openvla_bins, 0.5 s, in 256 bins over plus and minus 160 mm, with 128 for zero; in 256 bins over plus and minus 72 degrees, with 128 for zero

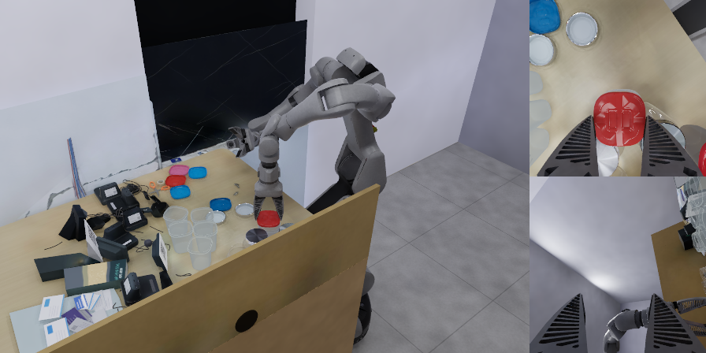R -125 -142 1962, -25 12 -96, 24 97 6, 109. L 14 155 1812, 0 83 56, 100 1 -1, 86. Camera 1294, 0 -83 -56

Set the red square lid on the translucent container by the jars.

128 128 128 128 128 128 235 130 138 135 128 128 128 159
